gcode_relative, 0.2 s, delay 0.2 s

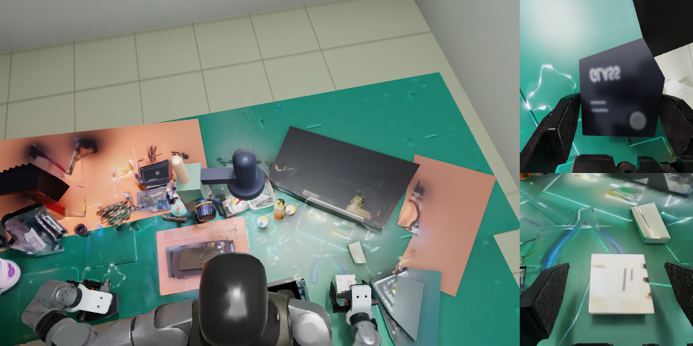R 88 -283 52, 83 2 -55, 2 -100 -1, 81. L 58 385 45, -6 -24 -97, -98 19 2, 63. Camera -19 -32 1066, 40 -2 -91, -3 -100 1

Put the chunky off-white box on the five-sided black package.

T1 G91 G1 X0.3 Y-0.7 Z0.2 A0.0 B0.0 C0.0 S81.8
T2 G91 G1 X0.0 Y0.0 Z0.0 A0.0 B0.0 C0.0 S37.7
